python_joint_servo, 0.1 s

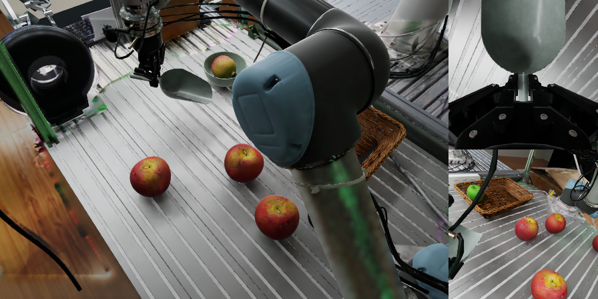R joints -2 -48 44 -86 -90 147, 769 87 109, -1 -1 -100, -54 84 0, 17. Camera 121 391 712, 46 -39 -80, -64 -77 1
arm.servo_j([-0.031, -0.830, 0.769, -1.495, -1.575, 2.559])
arm.gripper.move(0.017)

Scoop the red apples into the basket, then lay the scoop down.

arm.servo_j([-0.037, -1.041, 0.984, -1.587, -1.505, 2.467])
arm.gripper.move(0.000)
